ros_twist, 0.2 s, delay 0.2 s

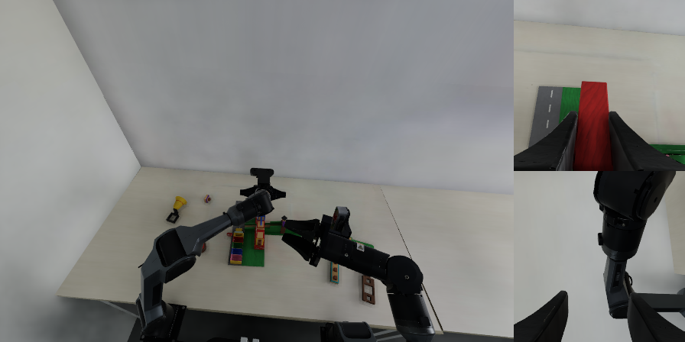R 144 -77 462, 32 94 -10, -16 -5 -99, 44. L 411 -2 270, 71 5 -71, 6 -100 -1, 22. Camera -93 -7 906, 69 4 -72, 10 -99 3

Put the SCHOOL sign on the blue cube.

right_twist: {linear: {x: 0.000, y: 0.000, z: 0.000}, angular: {x: 0.00, y: 0.00, z: 0.00}}
right_gripper: {position: 0.045}
left_twist: {linear: {x: 0.000, y: -0.001, z: -0.004}, angular: {x: 0.00, y: 0.00, z: 0.00}}
left_gripper: {position: 0.000}
